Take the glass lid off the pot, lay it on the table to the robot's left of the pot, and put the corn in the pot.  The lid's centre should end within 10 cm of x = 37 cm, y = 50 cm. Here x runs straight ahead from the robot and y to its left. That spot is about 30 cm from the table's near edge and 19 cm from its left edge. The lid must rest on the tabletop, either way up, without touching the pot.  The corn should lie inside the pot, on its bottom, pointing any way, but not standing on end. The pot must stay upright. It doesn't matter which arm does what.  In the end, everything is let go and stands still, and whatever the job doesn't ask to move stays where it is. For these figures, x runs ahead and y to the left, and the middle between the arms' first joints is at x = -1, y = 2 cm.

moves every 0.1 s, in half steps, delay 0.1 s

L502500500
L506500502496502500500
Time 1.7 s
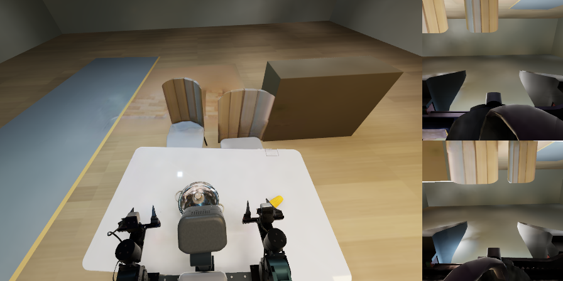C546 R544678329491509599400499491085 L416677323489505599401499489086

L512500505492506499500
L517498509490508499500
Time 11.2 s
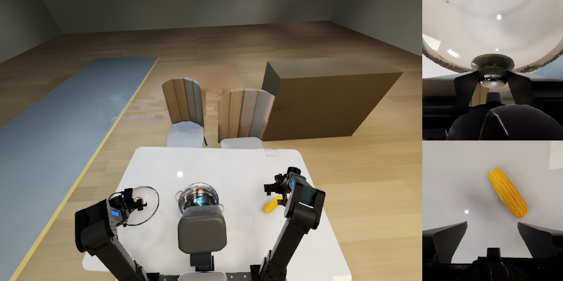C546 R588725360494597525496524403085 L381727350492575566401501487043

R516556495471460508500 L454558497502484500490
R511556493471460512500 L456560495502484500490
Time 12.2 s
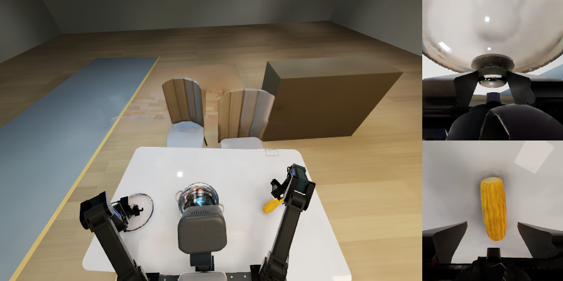C546 R594748361474595484551499414085 L366752350482575564404501473043

R481514481489488515500 L509514493
R483506483491496511500 L509510493
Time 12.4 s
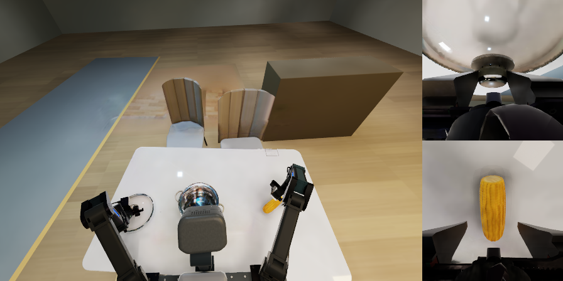C546 R594750361471594480556499417085 L366753350482574564404500473043

R487502487493500508500 L509510493498502498533
R487504487495500508500 L509510493498502498533
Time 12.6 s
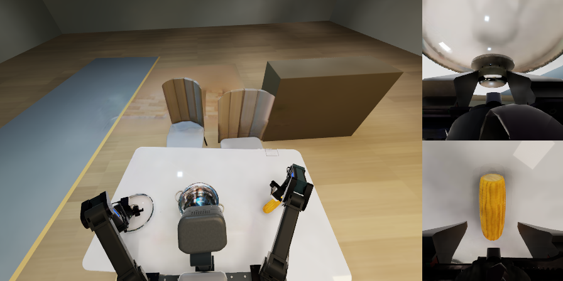C546 R594750360470593479557499418085 L366753350482574565404500473045

R487504485493500508500 L511512491498502496527
R489502489496500506500 L515522479492502493508
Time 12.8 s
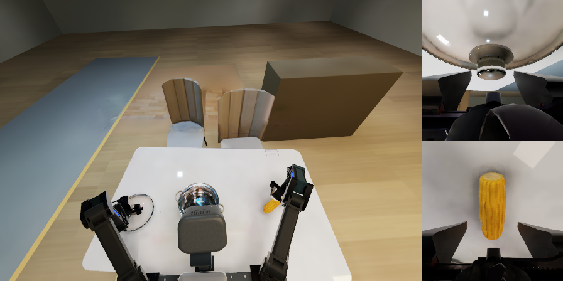C546 R593750360469593478557500418085 L365751352481572567404499474071

R491502491496500504500 L511520481492500495500
R494504494 L507516486494500496500
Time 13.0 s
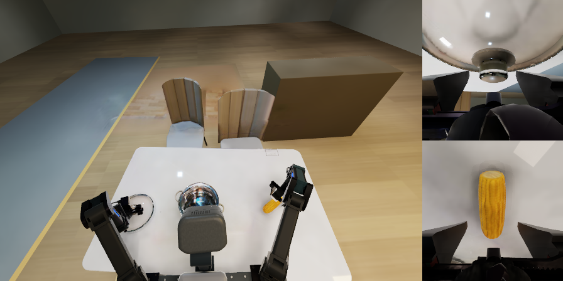C546 R593750359468592478557499418085 L366752351483573567403501474074

R496502496 L503508492
L502484496498500500510
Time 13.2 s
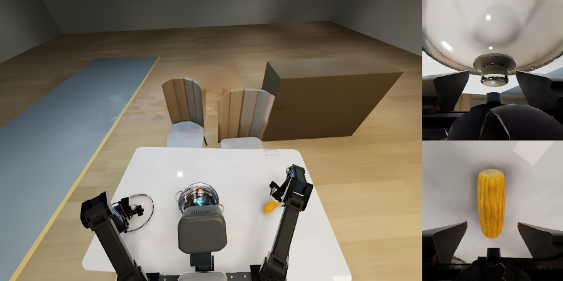C546 R592750359468592477557499418085 L366753350483574565403501474075

L502462498498500500510
L500436502500500500506
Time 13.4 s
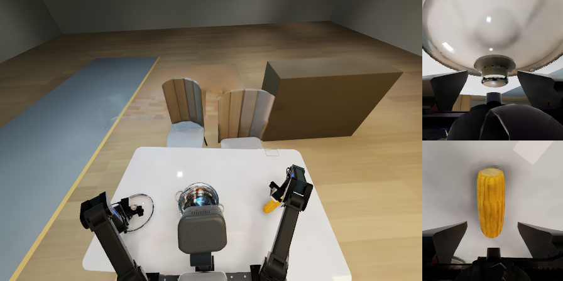C546 R592750359468592477557499418085 L367752349484575565403502474081

L498426500
L500448498
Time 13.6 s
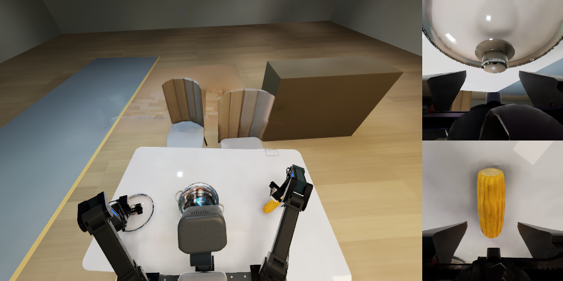C546 R592750359468592477557499418085 L366743350483574565403501474084

L503454492
L505454486
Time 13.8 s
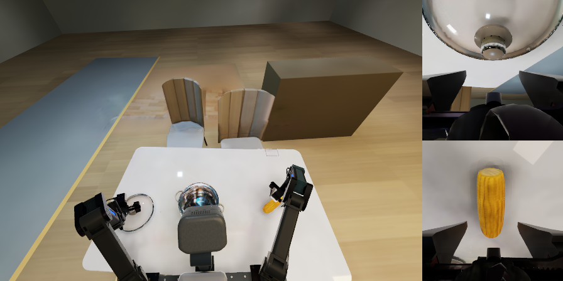C546 R592750359468592477557499418085 L366740350483574565403501474084

L501450490
L501460492
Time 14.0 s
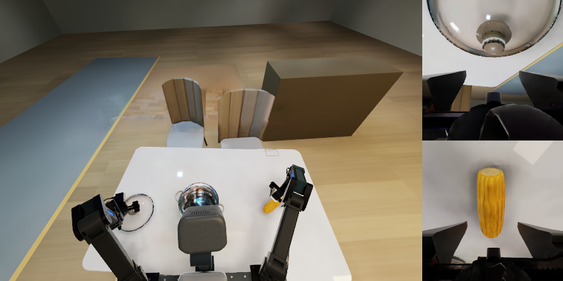C546 R592750359468592477557499418085 L366735349483574565404501474084

L502472494
L502476494
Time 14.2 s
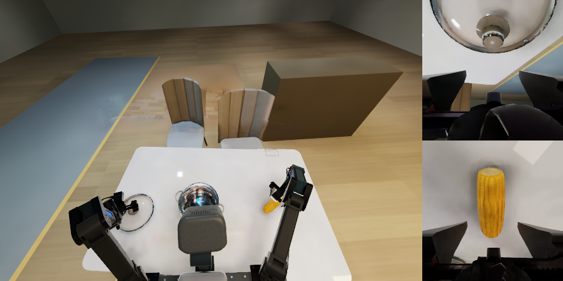C546 R592750359468592476557499418085 L366732348483574565404501474084

L502478494
L502480494
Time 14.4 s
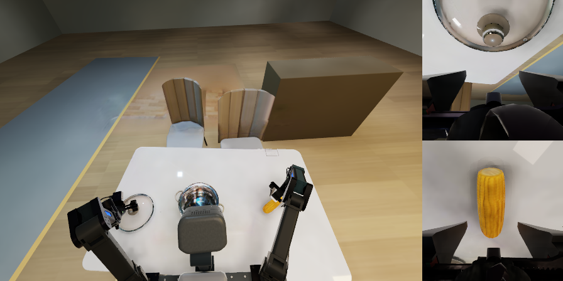C546 R592750359468592476557499418085 L366730347483575565404501474084

L500484494
L500484494
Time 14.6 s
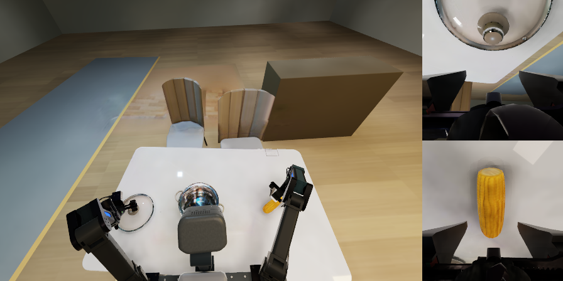C546 R592750359468592476557499418085 L367728347484575564404501474084

L500482496
L500484498
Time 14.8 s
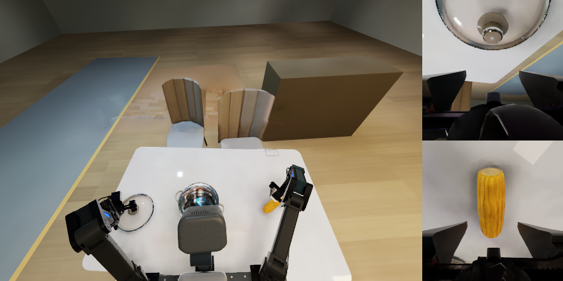C546 R592750359468592476557499418085 L367727346484575564404501474084

L500490498
L500494500
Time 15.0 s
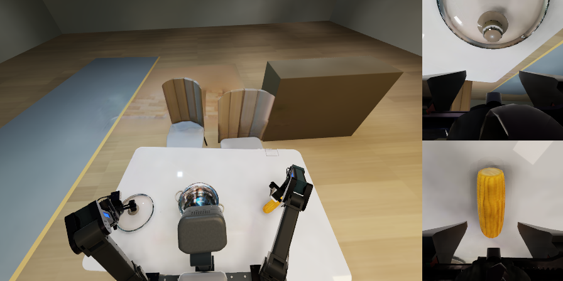C546 R592750359468592476557499418085 L367726346484575564404501474084

L502496502
L500494502
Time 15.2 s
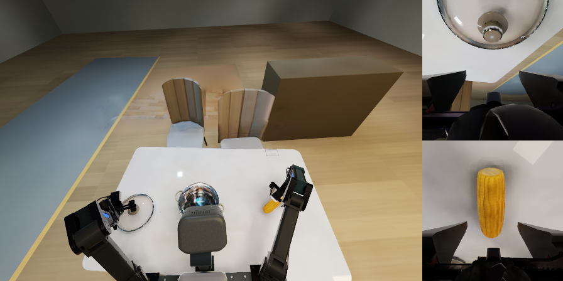C546 R592750359468592476557499418085 L367726345484575564404502474084

L500494502
L500494502
hold
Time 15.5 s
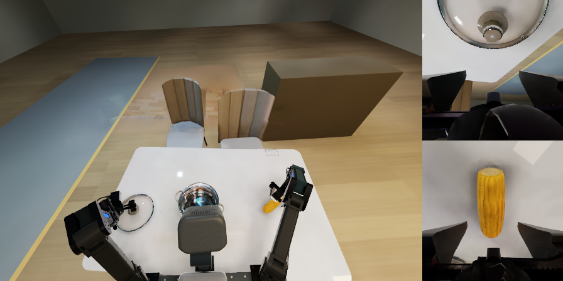C546 R592750359468592476557499418085 L367725345484575565403502474084

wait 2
R496514498500500500495
R492528497500500500495
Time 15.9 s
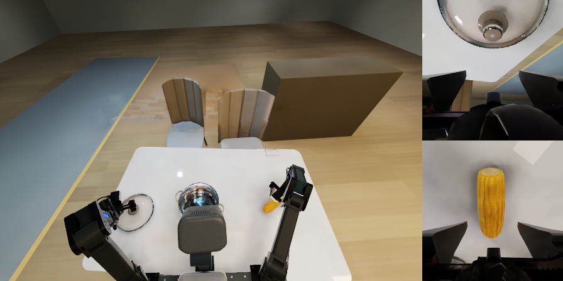C546 R592751358467591476557499418083 L367725345484575565403502474084

R488546495
R483562491
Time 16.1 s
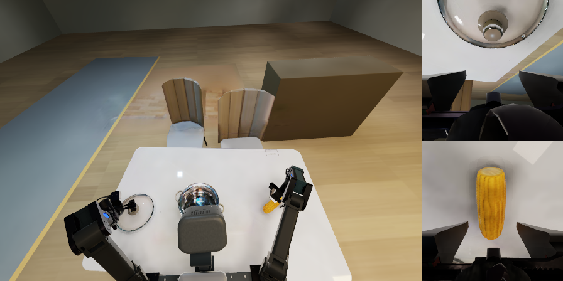C546 R591753358468592476557499418081 L367725345484575565403502474084

R485556491
R490542495
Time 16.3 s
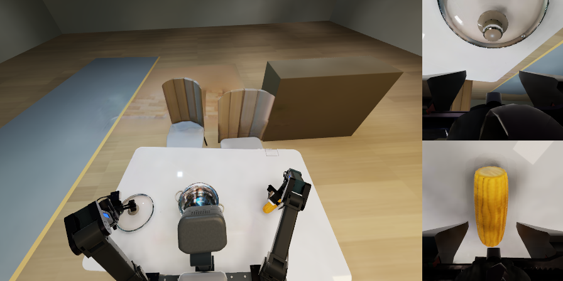C546 R589760356468591476558499419081 L367725345484575565403502474084

R496522500502502500460
R498512500500502500460
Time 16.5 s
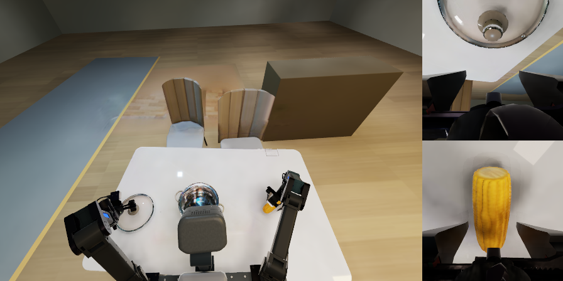C546 R588761356468592476558499419074 L367725346484574565403502474084

R498506500500502500460
R500506500500502500460
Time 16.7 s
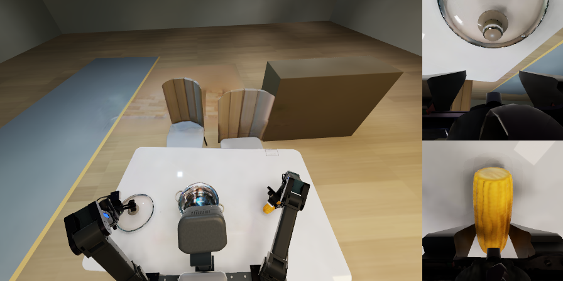C546 R588762356468592477558500418045 L367725346484574565403502474084

R500506500500502500460
R500504500500502500460
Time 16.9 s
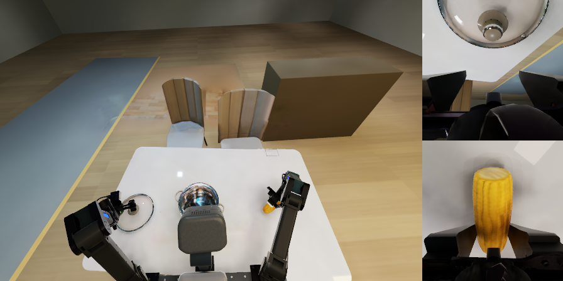C546 R588762356468592477558500418045 L367725346484574565403502474084

R500504500500502500460
R506490502
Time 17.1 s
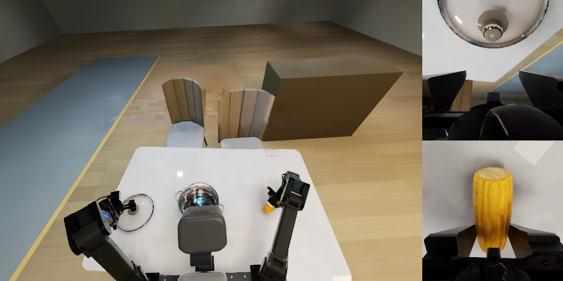C546 R588762356468592477557500418045 L367725346484574565403502474084

R510476507
R496442506
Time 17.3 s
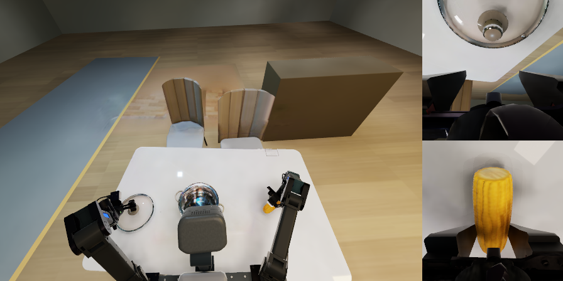C546 R589761357468592477557500418045 L367725346484574565403502474084

R478414503
R444400502
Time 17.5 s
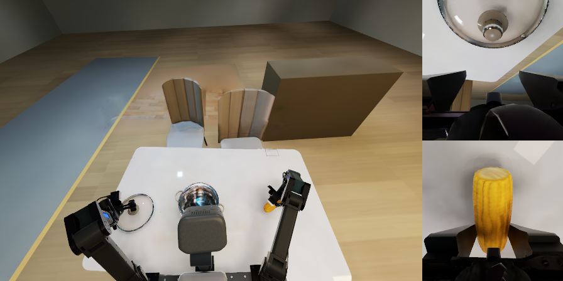C546 R588757357468592477557499418045 L367725346484574565403502474084

R418402499
R404408494
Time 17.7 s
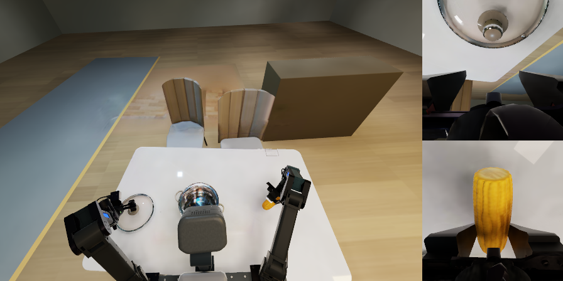C546 R582747357468592476557499418045 L367725346484574565403502474084

R408410496
R412412496
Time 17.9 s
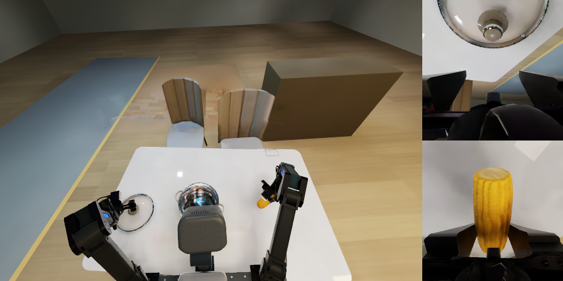C546 R573739356468591476558499419045 L367725346484574565403502474084

R410414494
R416432492
